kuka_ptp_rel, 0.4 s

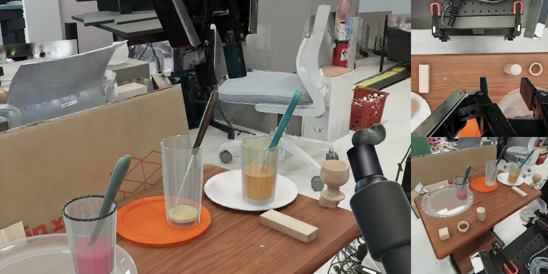R joints 0 -3 7 -120 1 103 5, 463 55 293, -25 -1 -97, -3 100 0, 45. Camera 72 489 434, 65 -68 -35, -72 -69 0

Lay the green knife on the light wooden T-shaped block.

PTP_REL {A1 1.76, A2 19.80, A3 0.94, A4 21.87, A5 -0.85, A6 -14.22, A7 2.43}
GRIP(43.9)
